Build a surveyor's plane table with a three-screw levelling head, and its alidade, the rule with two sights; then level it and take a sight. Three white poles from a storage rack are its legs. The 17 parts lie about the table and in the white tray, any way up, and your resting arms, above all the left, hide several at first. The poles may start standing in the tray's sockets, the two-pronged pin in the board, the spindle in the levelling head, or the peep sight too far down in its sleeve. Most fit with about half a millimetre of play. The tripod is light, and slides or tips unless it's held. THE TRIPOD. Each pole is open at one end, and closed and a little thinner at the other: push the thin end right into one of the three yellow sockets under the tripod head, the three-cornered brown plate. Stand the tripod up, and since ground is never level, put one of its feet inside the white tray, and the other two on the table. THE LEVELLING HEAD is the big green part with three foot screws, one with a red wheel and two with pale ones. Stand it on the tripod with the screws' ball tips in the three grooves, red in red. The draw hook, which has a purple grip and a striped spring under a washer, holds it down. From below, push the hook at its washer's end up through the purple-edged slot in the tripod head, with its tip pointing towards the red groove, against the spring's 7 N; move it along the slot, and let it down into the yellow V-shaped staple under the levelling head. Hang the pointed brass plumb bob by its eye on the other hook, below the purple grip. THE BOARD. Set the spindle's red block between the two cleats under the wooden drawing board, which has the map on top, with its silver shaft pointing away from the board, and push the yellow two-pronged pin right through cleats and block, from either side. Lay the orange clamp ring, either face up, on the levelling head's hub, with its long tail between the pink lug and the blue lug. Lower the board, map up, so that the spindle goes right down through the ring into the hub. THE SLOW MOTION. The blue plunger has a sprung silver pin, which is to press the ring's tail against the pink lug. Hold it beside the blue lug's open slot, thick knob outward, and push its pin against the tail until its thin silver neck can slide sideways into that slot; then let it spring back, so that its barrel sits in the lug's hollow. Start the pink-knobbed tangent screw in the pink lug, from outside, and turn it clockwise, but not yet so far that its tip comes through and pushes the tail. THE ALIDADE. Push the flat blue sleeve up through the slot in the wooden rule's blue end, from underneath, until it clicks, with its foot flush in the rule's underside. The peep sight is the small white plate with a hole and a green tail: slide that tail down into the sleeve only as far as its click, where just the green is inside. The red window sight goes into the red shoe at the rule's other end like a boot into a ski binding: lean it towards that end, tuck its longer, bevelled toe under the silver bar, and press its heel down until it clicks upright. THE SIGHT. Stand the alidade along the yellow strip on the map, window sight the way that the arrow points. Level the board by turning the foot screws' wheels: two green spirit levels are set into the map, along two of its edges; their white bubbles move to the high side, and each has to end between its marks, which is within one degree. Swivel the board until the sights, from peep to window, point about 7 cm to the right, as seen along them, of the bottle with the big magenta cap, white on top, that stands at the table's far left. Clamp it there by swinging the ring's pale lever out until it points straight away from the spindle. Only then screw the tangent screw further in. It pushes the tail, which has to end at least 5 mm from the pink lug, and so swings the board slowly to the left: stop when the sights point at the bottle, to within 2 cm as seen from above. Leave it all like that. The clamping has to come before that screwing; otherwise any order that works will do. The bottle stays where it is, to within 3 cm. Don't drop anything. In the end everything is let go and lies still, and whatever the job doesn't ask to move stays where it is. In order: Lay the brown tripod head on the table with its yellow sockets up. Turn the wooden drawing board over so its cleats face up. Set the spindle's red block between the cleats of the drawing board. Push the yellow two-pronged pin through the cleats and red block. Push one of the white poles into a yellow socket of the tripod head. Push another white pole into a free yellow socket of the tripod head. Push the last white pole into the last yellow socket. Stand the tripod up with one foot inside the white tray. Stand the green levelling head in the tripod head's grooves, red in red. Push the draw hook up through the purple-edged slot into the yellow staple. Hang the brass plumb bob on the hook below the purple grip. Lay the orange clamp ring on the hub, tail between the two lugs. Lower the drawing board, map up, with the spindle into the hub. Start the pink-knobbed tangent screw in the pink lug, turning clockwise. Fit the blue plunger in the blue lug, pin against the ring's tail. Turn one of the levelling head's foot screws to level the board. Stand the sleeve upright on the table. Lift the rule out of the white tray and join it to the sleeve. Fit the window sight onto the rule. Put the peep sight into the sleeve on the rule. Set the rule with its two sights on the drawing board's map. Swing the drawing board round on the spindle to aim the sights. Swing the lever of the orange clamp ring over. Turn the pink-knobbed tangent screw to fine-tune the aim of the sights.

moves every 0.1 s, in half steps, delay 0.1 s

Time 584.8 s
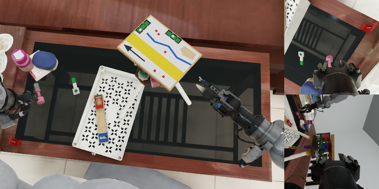C573 R539710324423497564505400502039e612660203 L397786330504598521407512465043e364630292

L536492513492502525500
L522496507491502523500
L523496509493502520500
L518498508496500509500
L514500507
